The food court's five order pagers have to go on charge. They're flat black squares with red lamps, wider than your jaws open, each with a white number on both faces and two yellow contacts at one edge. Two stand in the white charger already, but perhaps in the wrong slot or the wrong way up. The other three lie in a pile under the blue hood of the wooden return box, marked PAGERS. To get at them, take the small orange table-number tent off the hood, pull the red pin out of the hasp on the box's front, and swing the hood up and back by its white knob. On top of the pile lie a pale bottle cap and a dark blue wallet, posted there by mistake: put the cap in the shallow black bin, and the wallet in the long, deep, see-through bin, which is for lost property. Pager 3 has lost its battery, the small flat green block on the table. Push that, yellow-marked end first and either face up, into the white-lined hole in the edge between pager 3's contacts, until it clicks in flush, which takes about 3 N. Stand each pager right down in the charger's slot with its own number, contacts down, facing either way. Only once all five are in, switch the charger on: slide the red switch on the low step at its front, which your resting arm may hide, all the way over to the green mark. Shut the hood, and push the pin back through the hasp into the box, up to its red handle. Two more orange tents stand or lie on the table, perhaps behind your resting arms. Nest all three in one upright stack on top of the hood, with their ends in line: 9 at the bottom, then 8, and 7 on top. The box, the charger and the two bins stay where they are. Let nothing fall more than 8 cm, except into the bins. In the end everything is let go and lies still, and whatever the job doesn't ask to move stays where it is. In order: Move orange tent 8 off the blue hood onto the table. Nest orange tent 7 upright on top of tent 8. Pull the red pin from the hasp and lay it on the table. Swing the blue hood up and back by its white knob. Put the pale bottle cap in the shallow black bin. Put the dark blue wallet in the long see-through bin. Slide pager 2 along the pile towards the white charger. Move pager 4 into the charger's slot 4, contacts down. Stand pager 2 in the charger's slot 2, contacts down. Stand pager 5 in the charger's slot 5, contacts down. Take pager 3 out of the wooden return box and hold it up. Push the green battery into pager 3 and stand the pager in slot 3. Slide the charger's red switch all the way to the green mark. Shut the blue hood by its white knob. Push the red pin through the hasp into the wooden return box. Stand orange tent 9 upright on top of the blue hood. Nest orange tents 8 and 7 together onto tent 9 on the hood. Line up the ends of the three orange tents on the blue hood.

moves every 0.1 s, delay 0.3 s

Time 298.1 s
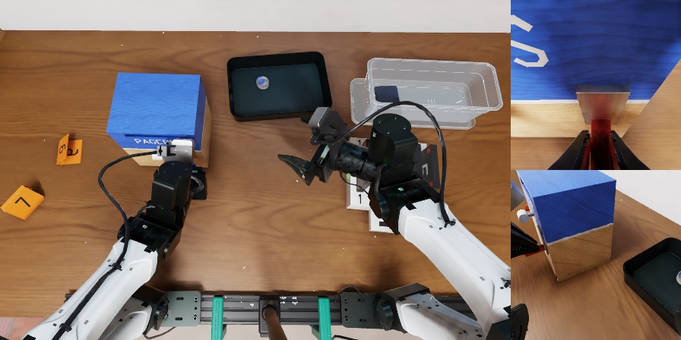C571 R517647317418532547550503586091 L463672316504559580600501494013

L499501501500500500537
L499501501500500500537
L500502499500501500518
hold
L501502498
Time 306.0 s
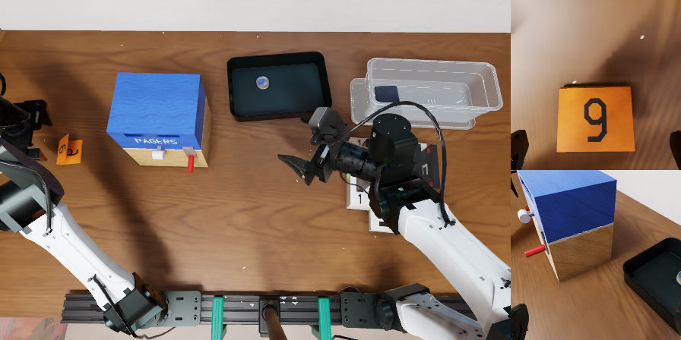C571 R517647317418532547550503586091 L373682330502600500496500600090

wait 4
L499502499501499501500
L499506497502498501500
L501517495501497500500
L501520495501497501500
L501521496501497500500
L502520496500498500500
L502518496499498499500
L502517496
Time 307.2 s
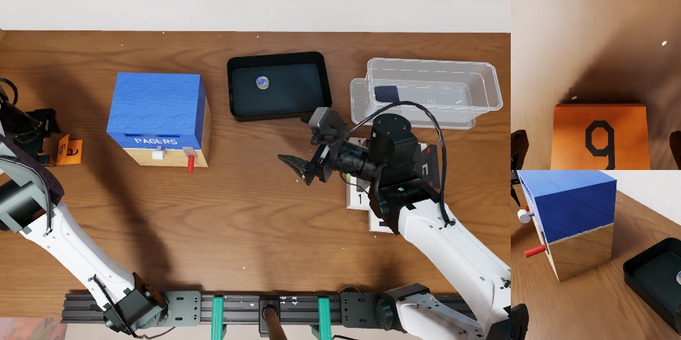C571 R517647317418532547550503586091 L374693328503600499495501600090

L502518496
L503520495498499498500
L503511496499499499500
L501503498
L501501498500499500500
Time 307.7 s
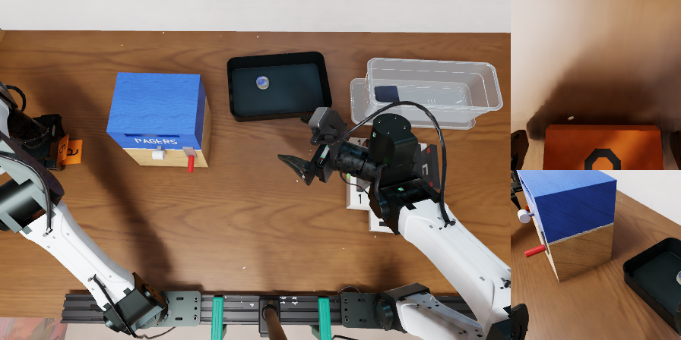C571 R517647317418532547550503586091 L374697328503600500494501600090

L500499499
L500498499
L500498500501499501500
L499497500501499501491
L500496500501499501491
L500497500501499501482
L500497499501499501482
L500497499501499501486
L500497500501499501494
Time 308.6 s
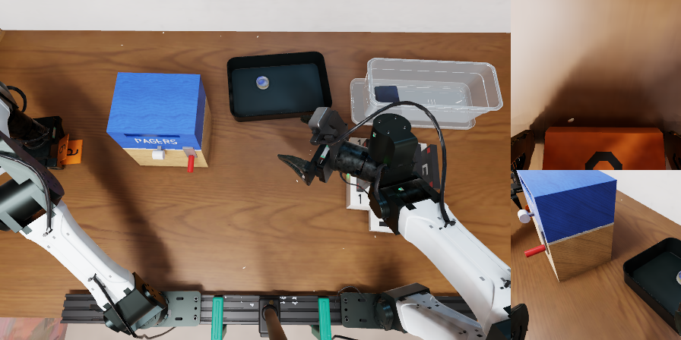C571 R517647317418532547550503586091 L374697328503600500494501600071

L500497499501499501495
L500497499501499500495
L500497499500500500505
L500497500
L499497500
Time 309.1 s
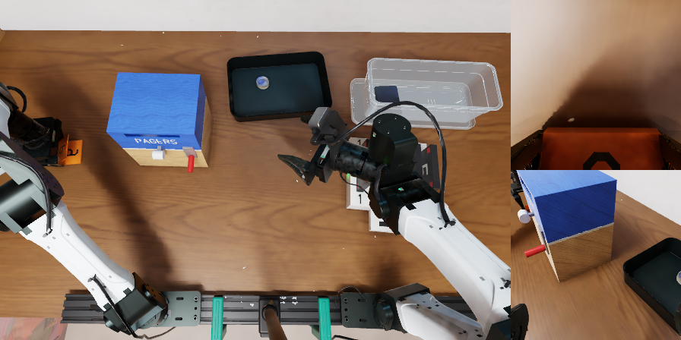C571 R517647317418532547550503586091 L374697328503600500493500600066

L499497500
L499497500
L499497501
L499497501
L499491501
L499484501
L502469504504502503500
L504455508507504507500
L513443508511509511500
L521441505513512514500
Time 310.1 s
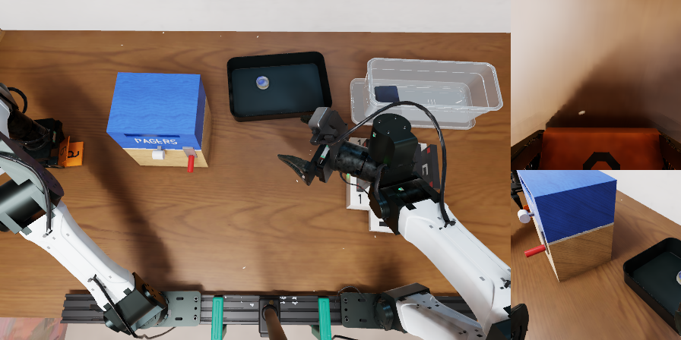C571 R517647317418532547550503586091 L375695327504600498493502600066

L527445505513515516500
L529449502512516516500
L528452500511516516500
L527453500510516516500
L526452501511516516500
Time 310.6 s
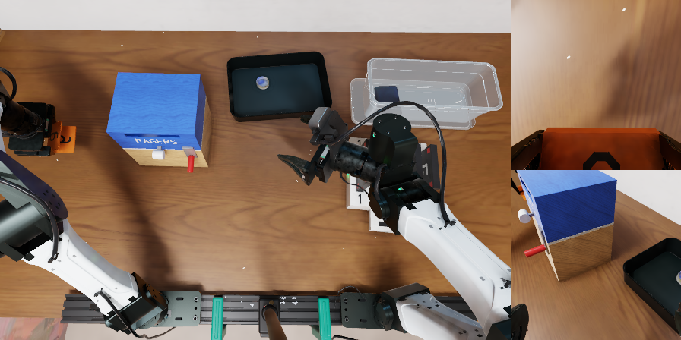C571 R517647317418532547550503586091 L384670330486597520509481598066

L525452501511516517500
L525453500511515517500
L525453501511515517500
L526454501511515517500
L525455502511515517500
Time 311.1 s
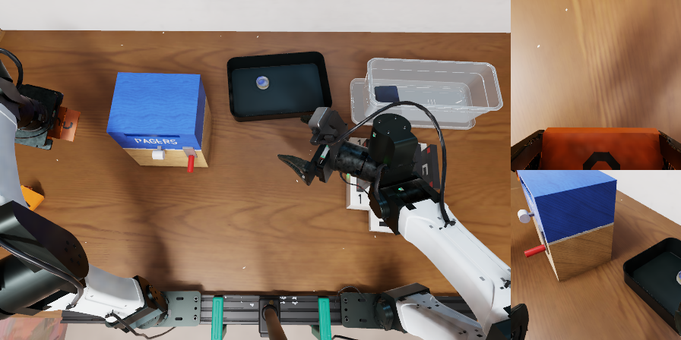C571 R517647317418532547550503586091 L395648330473587542533467589066

L525460501511515517500
L525464502511514518500
L526473501510514518500
L526478502509514518500
L525486501509514518500
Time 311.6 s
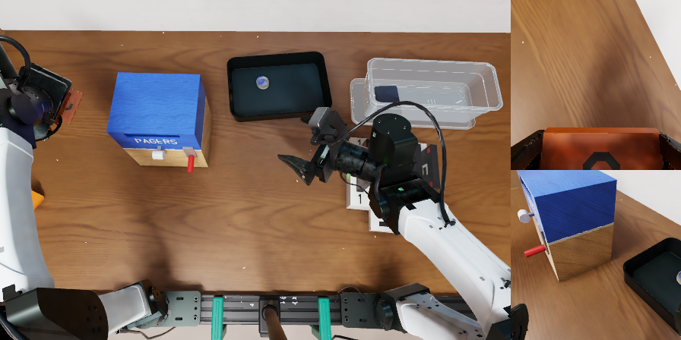C571 R517647317418532547550503586091 L405630331467571563554459574066

L525491502510514518500
L525499501509514518500
L526504501509513518500
L527509501509513518500
L527511501508513518500
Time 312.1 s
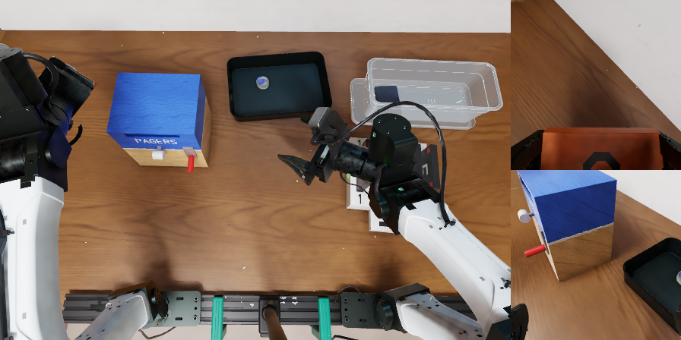C571 R517647317418532547550503586091 L417620333468548581575460553066

L527512500508513518500
L527511501509513519500
L528512501509514519500
L529513501509514519500
L530514502509514519500
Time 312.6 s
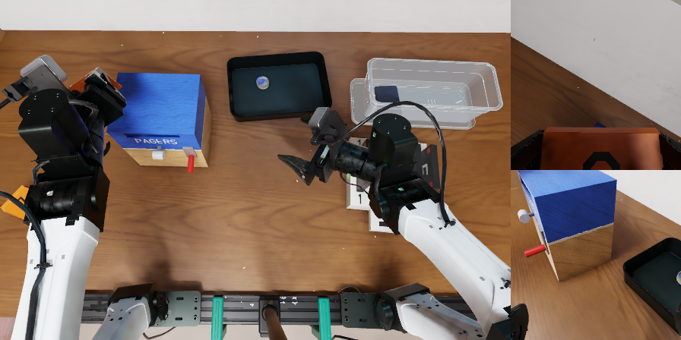C571 R517647317418532547550503586091 L429621334477522595591470529066

L532513502509515519500
L533514502508515520500
L533515502508515520500
L525517503503511515500
L520524504500509512500
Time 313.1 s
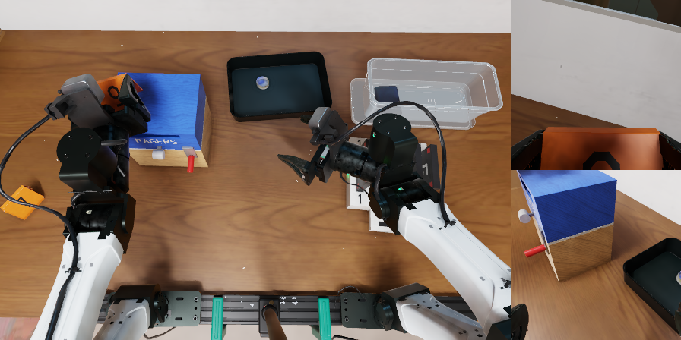C571 R517647317418532547550503586091 L439621333489500599598485511066

L517523504501508510500
L516524504501507509500
L513522503498506507500
L510519502498504505500
L508516501499503503500
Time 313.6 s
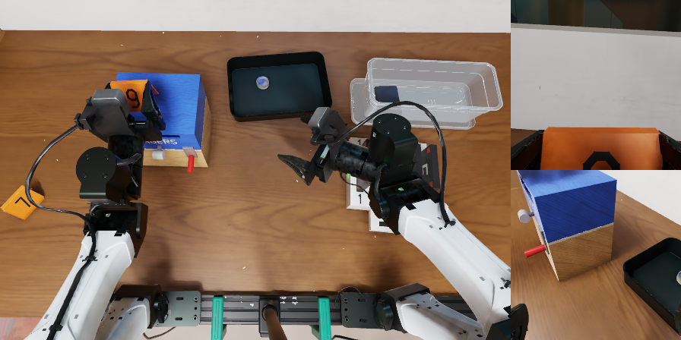C571 R517647317418532547550503586091 L445625334499490600600498500066

L507519502498503503500
L506520502497502502500
L506519502497502502500
L505517502498502502500
L504514502498502502500
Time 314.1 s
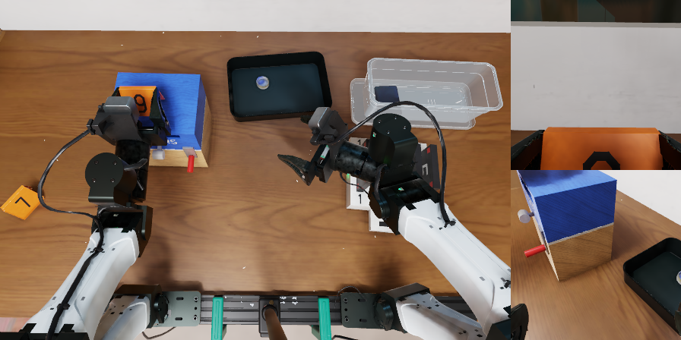C571 R517647317418532547550503586091 L447629334502490600600500498066

L504512501497502502500
L504510501498502502500
L504509501498502502500
L504509501498502502500
L504509501498502502500
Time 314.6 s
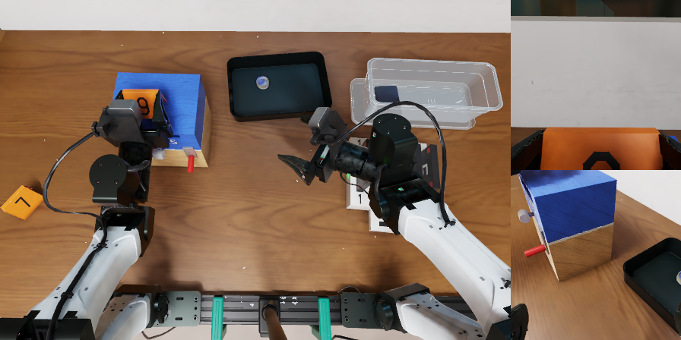C571 R517647317418532547550503586091 L447631334502491600600500498066

L503507501
L503504500
L502501500
hold
hold
hold
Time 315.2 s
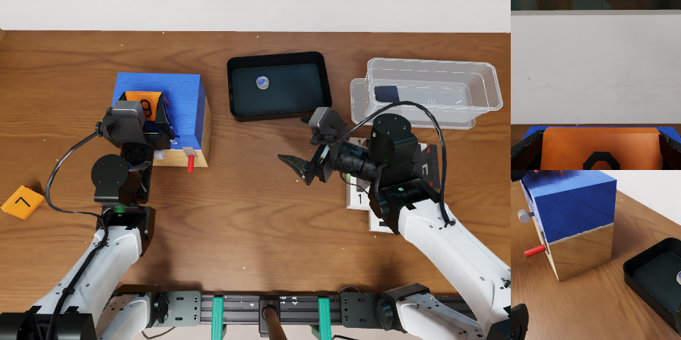C571 R517647317418532547550503586091 L448633334504492600600502497066

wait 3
L500500500500500500525
L500500500500500500525
L500500500500500500514
hold
hold
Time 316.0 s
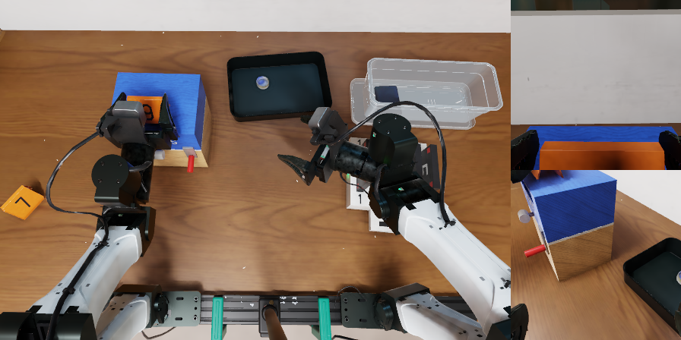C571 R517647317418532547550503586091 L448633334504492600600502496089

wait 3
L499497493
L499493485501500500500
L495490471500498499500
L490488463500497499500
L477485468498492496500
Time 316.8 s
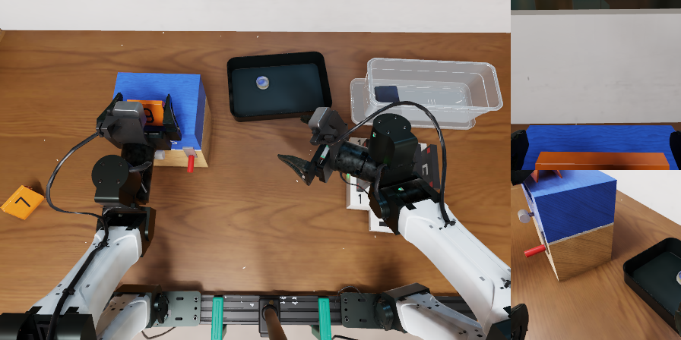C571 R517647317418532547550503586091 L448633333504493600600502496090

L465483477496488494500
L466484487497488494500
L465482489498488493500
L463486487495487493500
L467489488495488493500
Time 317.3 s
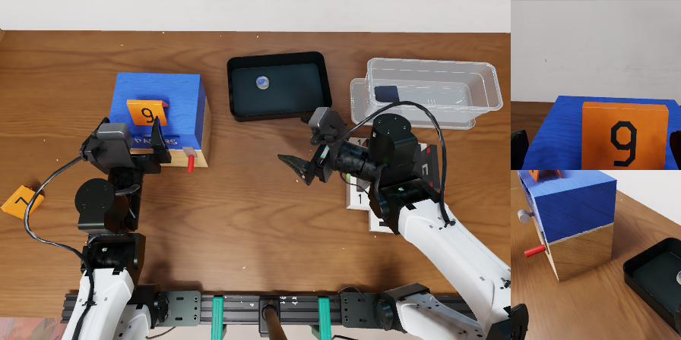C571 R517647317418532547550503586091 L439634321494505600600499506090

L467487488496488493500
L464490486495487493500
L468490487496489494500
L468488487496489494500
L465488487495488493500
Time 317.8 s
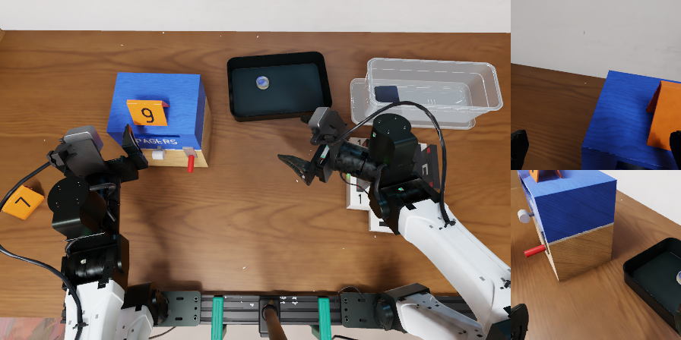C571 R517647317418532547550503586091 L426638316479521595597494523090

L469487489497489495500
L469490489497489495500
L466498487494488494500
L468498488495489495500
L468498489495489496500
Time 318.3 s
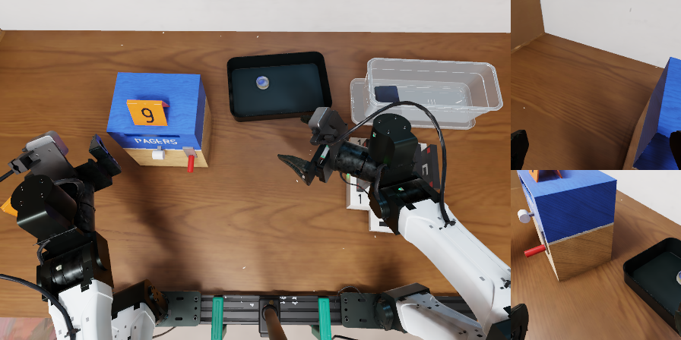C571 R517647317418532547550503586091 L414639310466534588592491539090

L467502488494488495500
L467501488495489496500
L467504488494488497500
L466507487493488497500
L465509487493488497500
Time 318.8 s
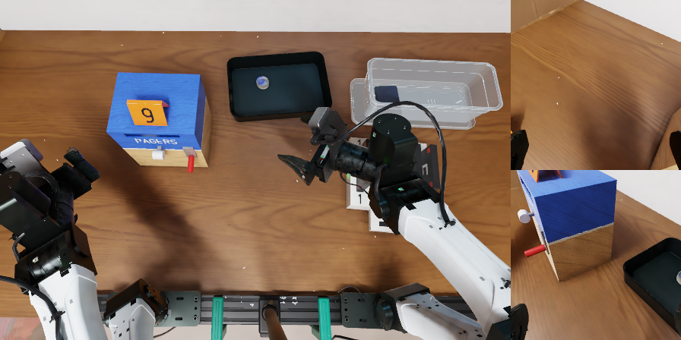C571 R517647317418532547550503586091 L400647304457549575583489555090

L463511486492488498500
L462512485492487498500
L462511485492487498500
L460512484491486499500
L459511484491486499500
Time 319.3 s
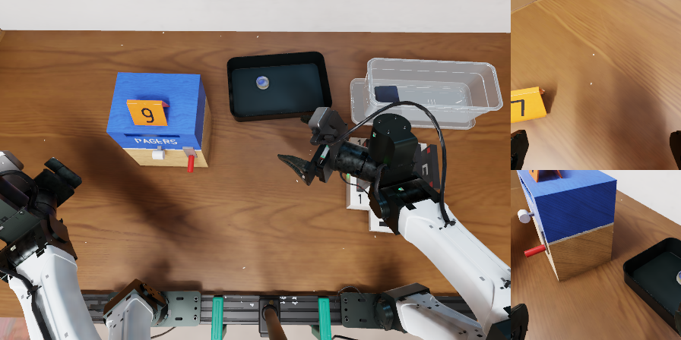C571 R517647317418532547550503586091 L389658299452562562574490567090

L459512484491486499500
L461510486492488500500
L465507489494489501500
L469503492495491502500
L472500493496492503500
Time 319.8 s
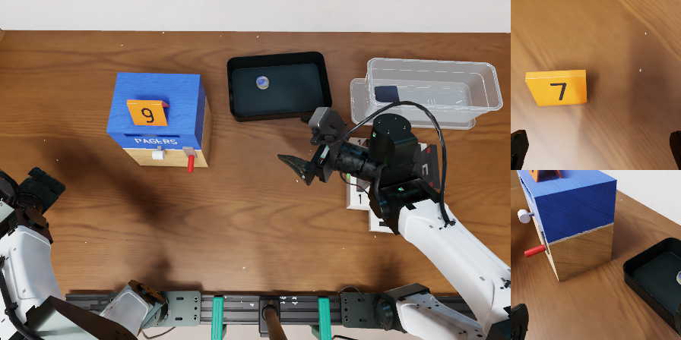C571 R517647317418532547550503586091 L376670293450575543562496579090

L474498494497493503500
L479494495499494503500
L481493497500495503500
L482493500500496504500
L482495501500496504500
